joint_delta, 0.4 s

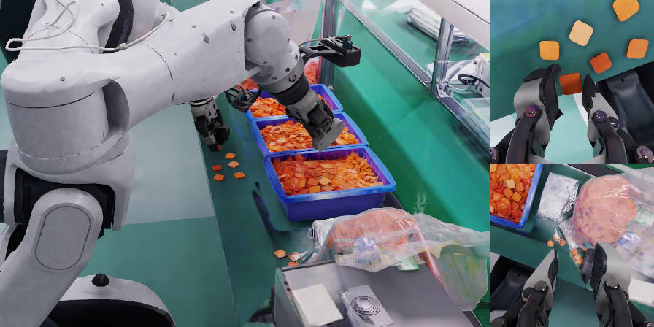R joints -15 3 27 -135 1 22 57, 380 -283 300, 54 21 -82, 36 -93 0, 36. L joints 66 -34 -27 -128 44 41 -60, 251 175 46, 27 -11 -96, -39 -92 0, 20. Camera 107 -1176 787, 14 85 -51, 99 -16 0

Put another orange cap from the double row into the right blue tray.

R500500500500500500500502 L348373502528529447322480
